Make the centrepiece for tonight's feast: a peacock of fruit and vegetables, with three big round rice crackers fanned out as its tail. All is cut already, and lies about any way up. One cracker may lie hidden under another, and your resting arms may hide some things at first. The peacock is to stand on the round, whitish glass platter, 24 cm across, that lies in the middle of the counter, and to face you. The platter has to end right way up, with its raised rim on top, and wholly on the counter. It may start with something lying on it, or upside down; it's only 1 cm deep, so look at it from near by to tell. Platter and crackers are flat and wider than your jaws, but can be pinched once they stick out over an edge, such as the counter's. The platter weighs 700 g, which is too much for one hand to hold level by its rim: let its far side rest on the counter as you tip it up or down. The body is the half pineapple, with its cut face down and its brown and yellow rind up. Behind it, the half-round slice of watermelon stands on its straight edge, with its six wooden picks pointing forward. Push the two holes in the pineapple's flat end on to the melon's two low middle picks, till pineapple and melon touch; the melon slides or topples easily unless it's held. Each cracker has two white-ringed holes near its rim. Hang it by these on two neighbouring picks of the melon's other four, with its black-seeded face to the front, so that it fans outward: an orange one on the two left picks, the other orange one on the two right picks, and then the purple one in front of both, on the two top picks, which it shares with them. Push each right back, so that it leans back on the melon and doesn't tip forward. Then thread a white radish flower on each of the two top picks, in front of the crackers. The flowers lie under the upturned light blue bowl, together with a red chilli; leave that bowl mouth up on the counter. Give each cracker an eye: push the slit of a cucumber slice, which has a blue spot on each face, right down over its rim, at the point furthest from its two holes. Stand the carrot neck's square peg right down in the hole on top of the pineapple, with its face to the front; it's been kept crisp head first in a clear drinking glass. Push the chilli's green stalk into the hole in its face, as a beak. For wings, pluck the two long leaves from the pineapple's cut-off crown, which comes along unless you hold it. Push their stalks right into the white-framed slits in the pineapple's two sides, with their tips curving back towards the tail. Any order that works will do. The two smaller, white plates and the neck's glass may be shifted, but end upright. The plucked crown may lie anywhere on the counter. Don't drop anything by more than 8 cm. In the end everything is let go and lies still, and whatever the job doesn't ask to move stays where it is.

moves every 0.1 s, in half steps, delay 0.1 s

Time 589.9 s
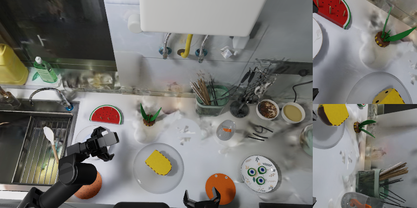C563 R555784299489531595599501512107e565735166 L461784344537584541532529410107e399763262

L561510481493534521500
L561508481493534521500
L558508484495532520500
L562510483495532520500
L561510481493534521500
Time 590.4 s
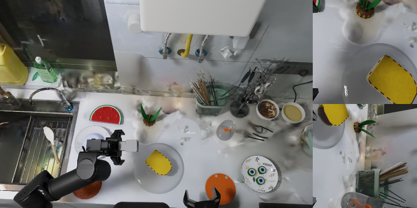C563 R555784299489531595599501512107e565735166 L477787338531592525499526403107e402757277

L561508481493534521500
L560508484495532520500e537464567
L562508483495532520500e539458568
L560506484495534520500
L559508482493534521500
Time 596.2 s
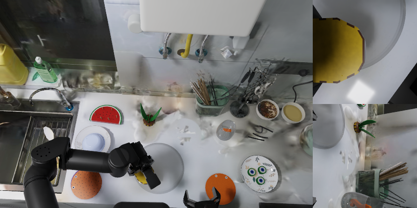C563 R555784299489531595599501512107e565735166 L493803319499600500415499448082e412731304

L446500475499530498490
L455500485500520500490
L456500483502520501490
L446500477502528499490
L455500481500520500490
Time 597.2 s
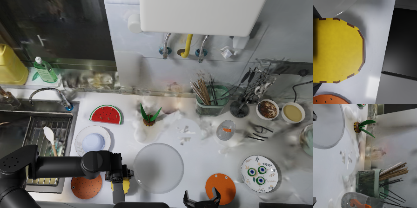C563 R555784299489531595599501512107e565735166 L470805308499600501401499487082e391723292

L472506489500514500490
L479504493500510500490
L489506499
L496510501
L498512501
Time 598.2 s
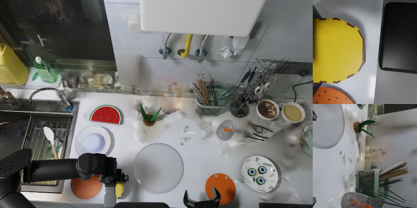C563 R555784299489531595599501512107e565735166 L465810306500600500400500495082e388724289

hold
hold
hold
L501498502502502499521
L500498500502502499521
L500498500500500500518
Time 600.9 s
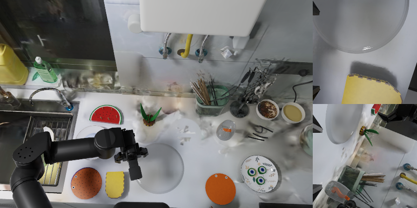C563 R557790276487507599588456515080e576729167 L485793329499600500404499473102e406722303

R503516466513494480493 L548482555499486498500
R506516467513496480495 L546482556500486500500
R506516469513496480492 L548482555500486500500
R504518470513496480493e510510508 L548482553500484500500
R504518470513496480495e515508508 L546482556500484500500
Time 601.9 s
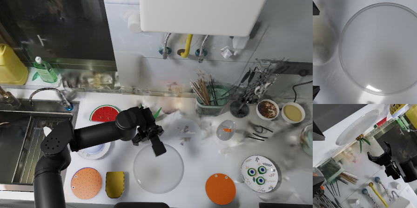C563 R556799258475486596558419504057e576736170 L502788349499600500410500456102e426721311

R485536481519492470492
R484536486521492470490
R487534491519494472494
R493520498512496484500
R492516500510496485494e509514512 Le499488502
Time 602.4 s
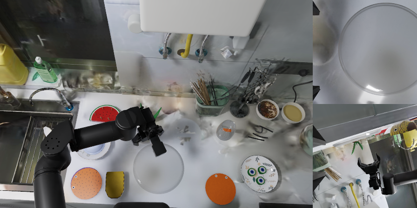C563 R553807254464478591535407492044e576742173 L502788349500600500410500457102e426721311

R489520499511496480494e510516514 Le499486502
R487520499512496482500
R492512500508498492500
R495508505506498492500
R495508505506496490500
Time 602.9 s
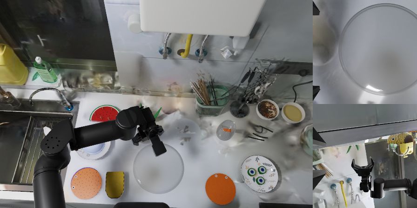C563 R551811253458476587522404484039e577746176 L502787349500600500410500457102e426719312

R496508507508498490500e511510511
R494510508508498490500e512510513
R491510506508496490500
R495506505506496492500
R499502502
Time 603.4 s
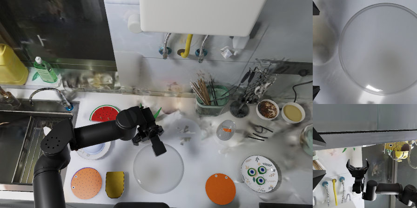C563 R550813255454474585514403478039e578748178 L502787349500600500410500457102e426719312

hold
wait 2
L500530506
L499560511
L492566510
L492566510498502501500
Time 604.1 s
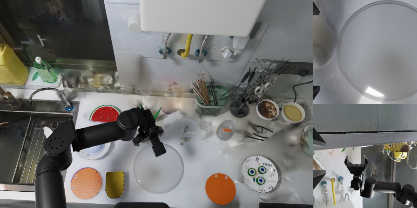C563 R550814255453474584513403478039e578748179 L502794350500600500410500457102e427722312

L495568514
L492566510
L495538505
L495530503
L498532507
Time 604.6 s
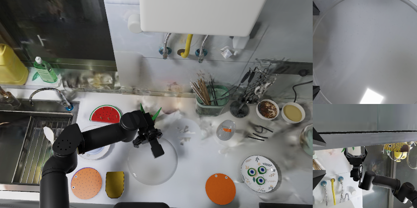C563 R550814255453474584513403478039e578748179 L501807352500600500409500458102e431727311

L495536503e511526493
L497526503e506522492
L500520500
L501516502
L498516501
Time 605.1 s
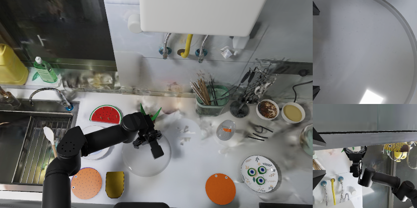C563 R550814255453474584513403478039e578748179 L501814353500600500409500458102e433731310

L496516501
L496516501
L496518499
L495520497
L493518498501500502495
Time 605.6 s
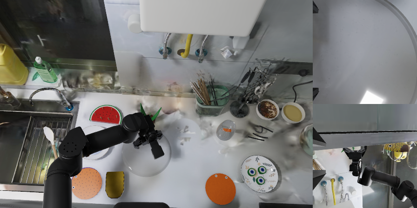C563 R550814255453474584513403478039e578748179 L502816354501600500409501458106e434732310

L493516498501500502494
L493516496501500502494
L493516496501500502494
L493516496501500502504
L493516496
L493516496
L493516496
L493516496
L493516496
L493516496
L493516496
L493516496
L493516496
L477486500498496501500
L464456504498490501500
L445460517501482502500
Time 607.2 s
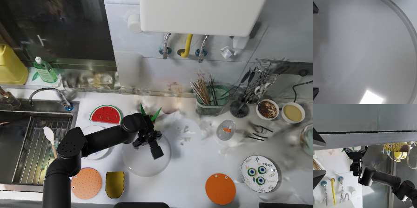C563 R550814255453474584513403478039e578748179 L501815353500600500410500457105e433732309

L438480523502476499500
L438498517500478500500
L442500522500478500500
L443500528500476500500
L447500527500480500500
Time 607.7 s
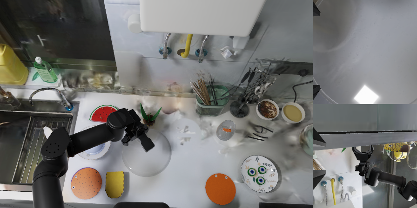C563 R550814255453474584513403478039e578748179 L485810359500600500420500440101e422730308

L459508526500484500500e487514491
L469514525499484498500e498516492
L475516521499486498500
L480510518500492500500
L490514509
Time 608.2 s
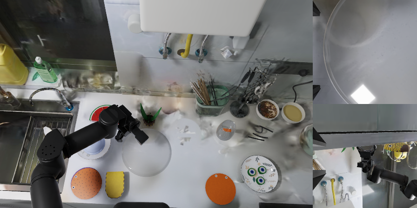C563 R550814255453474584513403478039e578748179 L477812365500600500429500430101e419732306

L499516502
L500516500
L498516501
L498516501
L496514501
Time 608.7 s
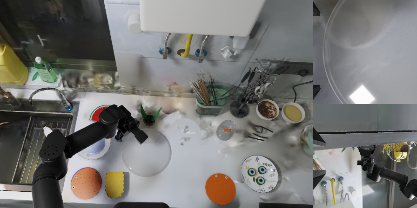C563 R550814255453474584513403478039e578748179 L477815366501600500430501429101e420733306

L496514501
L498510501
L498506499
L498504501
L496504501
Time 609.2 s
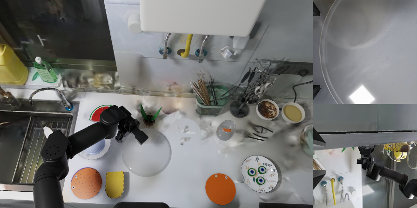C563 R550814255453474584513403478039e578748179 L477817366500600500430500429101e421733306

L496502499
L496502499
L496502499
L496502501
L496502501
L496502501
L496502501
L496502501
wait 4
L506500492
L513500486
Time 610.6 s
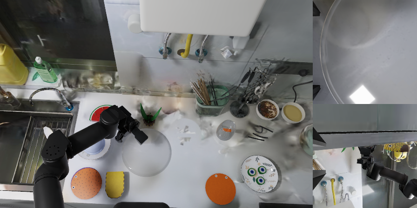C563 R550814255453474584513403478039e578748179 L476818366500600500430500429101e422734306

L534500472500504500500
L548502464500510500500
L560502455498514499500
L561504448498514501500
L553502444500514500500
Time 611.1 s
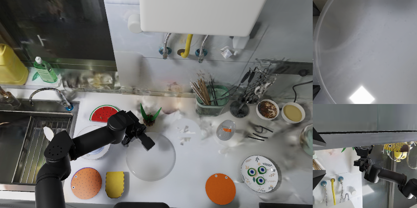C563 R550814255453474584513403478039e578748179 L486817359500600501426500433101e423735306

L552502438499514498500
L534504456498508501500
L531504454498506501500
L537502444500508500500
L532502450498508499500
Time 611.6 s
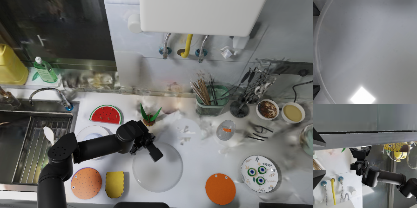C563 R550814255453474584513403478039e578748179 L496817347500600501421500439101e425737306

L530504448498508499500e506520490
L532502444498508501500e508524490
L530502448498506499500
L532502448498508499500
L535502445500508500500
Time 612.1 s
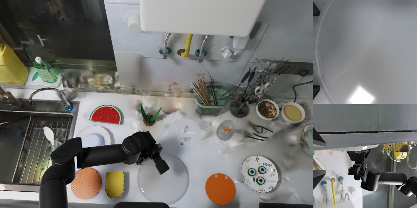C563 R550814255453474584513403478039e578748179 L503817336500600501417500444101e427741304

L531502452498508499500
L528504451498508499500
L527502453
L530502448498508501500
L516502467498506501500
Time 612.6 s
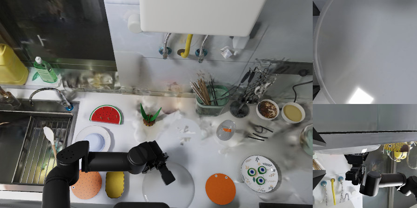C563 R550814255453474584513403478039e578748179 L511817325500600501415501448101e430743304

L512502476
L514502475500502500500
L515502471498506501500
L512502476
L509502481
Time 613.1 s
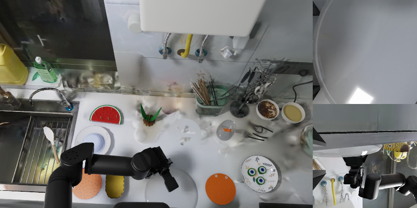C563 R550814255453474584513403478039e578748179 L514818319500600501413500450101e433744303

L507500481
L508502483
L508502483500504500500
L508502483e502512493
L507502486e500512492
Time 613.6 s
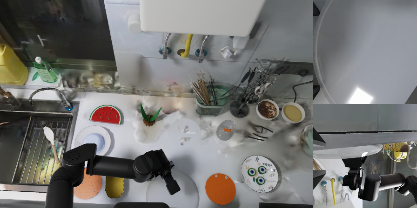C563 R550814255453474584513403478039e578748179 L516818317499600501413500452101e434745303

L505502488
L502500493
L501500496
L501500496
L501500496
L501500496
hold
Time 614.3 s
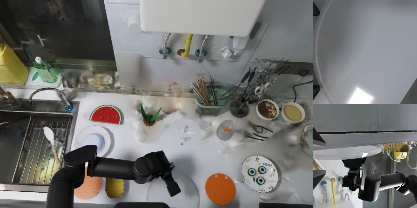C563 R550814255453474584513403478039e578748179 L516818315499600501412500452101e434746303

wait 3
R493498512 L492472508499500498500
R486494525 L484444517499498498500
R483490528 L485436527501496498500
R483488528 L468452527499488490500
R483490529 L447466525496480485500
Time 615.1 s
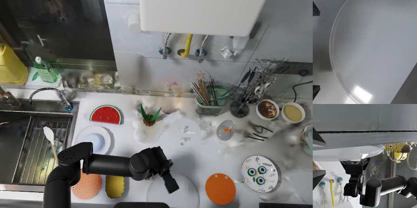C563 R547813259452475584512403478039e578749179 L513809317502600499413501451101e429743303

R485490527 L440474523496480486500
R485490527e510502506 L442474522496480485494
R483488529500502500500e510502506 L438476523495478483494
R482490526 L440478523496478486500
R489492513 L441478520496480486500
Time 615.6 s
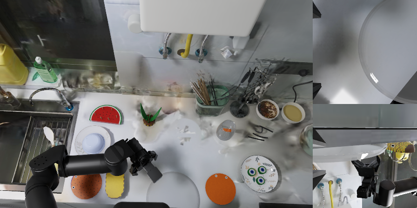C563 R544811267453475585512403478039e579750180 L498803322516599495424509436096e409741297

R495496505 L438478523498478484500
L440480523498478486500
L441480518496478485495
L437480519495474483495
L449486518499478488500
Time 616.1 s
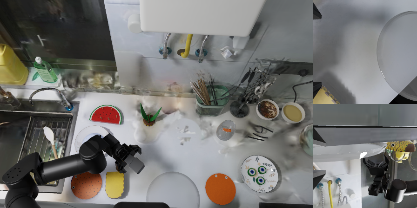C563 R543810268453475585512403478039e578750180 L483798326531595495440516422093e393738286

L450486516499478488500
L442482514496472485500
Re512500505 L432484516498466484495
Re512500505 L439488510498466484495
L443492505496464486494
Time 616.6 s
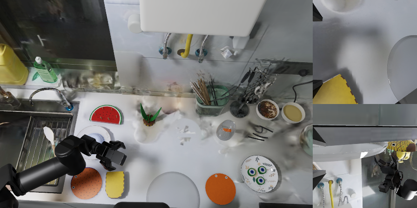C563 R543810268454474585512403478039e579750180 L471794329543590501461520410090e381733275

L449494503499464488500
L454496500499466488495
L458498497497466488500
L463500502497464490495e481476462
L468500504498464492500e485480469
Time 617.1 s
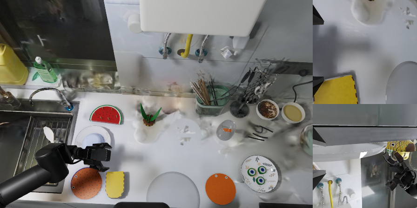C563 R542810268453474585512403478039e580750180 L459793329553584514494520402082e372725262

L475500509498464492500
L476500513498464492500
L484500517498464492500
L487500522498464494500
L495498526497464495500
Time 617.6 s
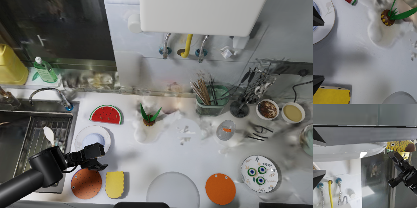C563 R542810268453474585512403478039e580750180 L453793332552579532532516407079e370722257

L500498531497464495500
L507496540497466497500
L508496544497464497500
L508492554497464497500
L504494559495464497500
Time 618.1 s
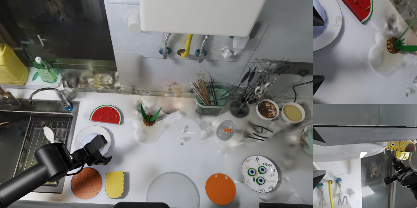C563 R542810268453474585512403478039e580750180 L454794339542579544562510422079e374729262

L502492568495464497500
L499494573495464497500e551562544
L496494578494466500500e559558548
L494496578491466498500
L496492561495476497500
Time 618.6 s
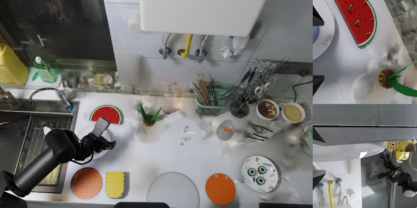C563 R542810268453474585512403478039e580750180 L454794355527582550584505446079e385743273

L493492560496480499500
L488496570494476502500
L490494571494476500500
L490496569492478500500
L487498574492478500500
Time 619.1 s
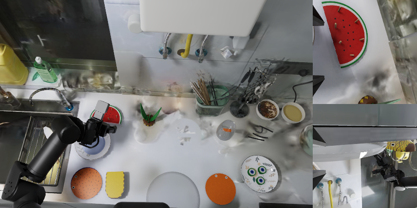C563 R542810268453474585512403478038e580750180 L452793370518585550593502462079e396746283

L490496569494478500500
L492496546496486501500
L493496537496488499500e519478530
L492498538496488501500e519474530
L491496536497490503500
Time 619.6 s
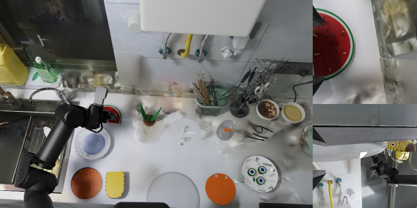C563 R542810268453474585512403478038e580750180 L450793385510588546598500479079e406743294

L495496528496492501500
L494498524498492501500
L493498521498494501500
L494498516498496501500
L495496514499496502500
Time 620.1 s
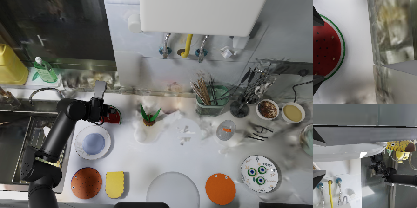C563 R542810268453474585512403478038e580750180 L449793391508589545599499485079e410739299

L497498513499496502500
L497498513498496501500
L495498514
R500500500500500500461 L496498509
R500500500500500500461 L497498505
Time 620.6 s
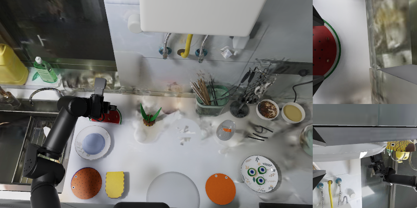C563 R542810268453474585512403478032e580750180 L449793393506590543599499488079e413738301

R500500500500500500474
R500500500500500500489
R500500500500500500489
R500500500500500500489
hold
hold
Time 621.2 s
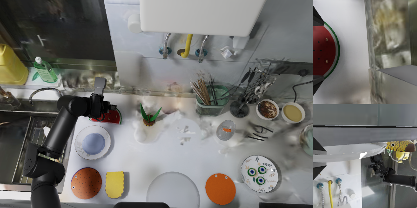C563 R542810268453475585512403478012e581748180 L448793394506590544599499488079e413737302

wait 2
R498460507497500497490
R495420514493500496490
R502402524488490493490
R509408533482482488490
R515418541486476485490
R516428543486474487490
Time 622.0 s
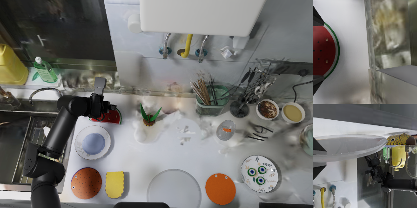C563 R543794274445491583505400493011e591734177 L448793394506590544599500488079e413737302

R516440545486472485490
R513442548486472485490
R507444548487472483490
R503444549489472482490
R497448551489472482490
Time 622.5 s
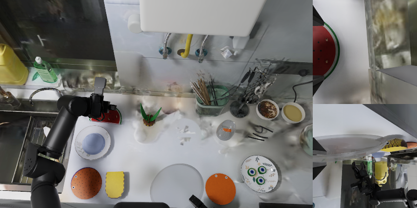C563 R547782286427515567489401510011e611722189 L448793394506590544599500488079e413737302

R493450552489470482490
R486452549491470482490
R484454550492472479490
R480456549492472479490
R476456548494472479490
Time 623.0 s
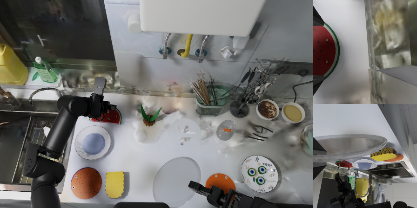C563 R545773298418537544467407518011e624715210 L448793394506590544599500488079e413737302

R471460545494472479490
R468462544497472480490
R465464540496472478490
R462466537496472478490
R457466532498472478490
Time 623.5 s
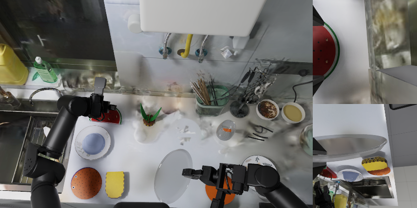C563 R538767307421558519444418514011e629707238 L448793394506590544599500488079e413737302

R456468529500472477490
R457472524501474479490
R462476519502480483490
R468480513503484487490
R480484510503490495490
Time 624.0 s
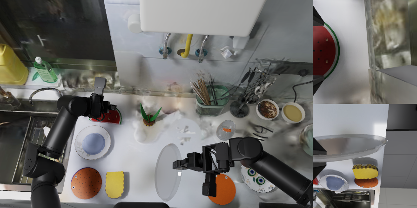C563 R529762313432573502427432502011e624697262 L448793394506590544599500488079e413737302

R484486509501492496490
R481486507500492494490
R479484508501492496490
R483486507501492496490
R485486506501492496490
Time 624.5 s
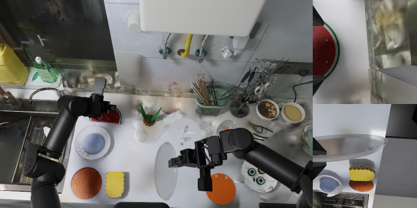C563 R525761314437578497423437496011e619693270 L448793394506590544599500488079e413737302

R483486507501492496490
R484486509501494496490
R489488505
R495490503
R497492503
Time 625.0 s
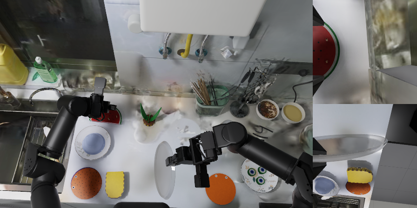C563 R522760315441580493420441492011e616690275 L448793394506590544599500488079e413737302

R497492503
R496492501
R496492501
R496492501
R496492501
R496494501
R496494501
R496494501
R496494501
R496494501
R498496501
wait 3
R487484512502486491490
R473470522504472484490
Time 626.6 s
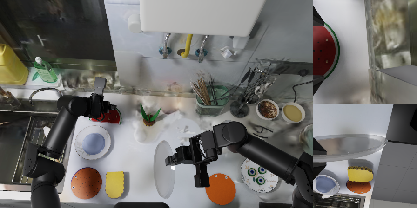C563 R522759315441581492420441491011e614689277 L448793394506590544599500488079e413737302

R470474529506464484490
R482488526507464486490
R487498522506464490490
R488500518504464493490
R488502518504464491490
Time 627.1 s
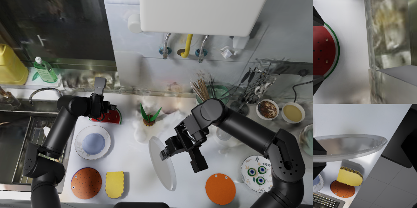C563 R517754320456587479422451462011e597682292 L448793394506590544599500488079e413737302

R486502518504462491490
R482502519506462492490
R480502520506464492490
R478502518508464492490
R476504517508464492490
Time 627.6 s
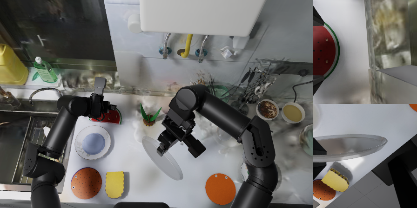C563 R514755324473592471436460434011e580684302 L448793394506590544599500488079e413737302

R476502517509464494490
R480498518510462491490
R482500519512462491490
R481502515512462492490
R485504512509462495490
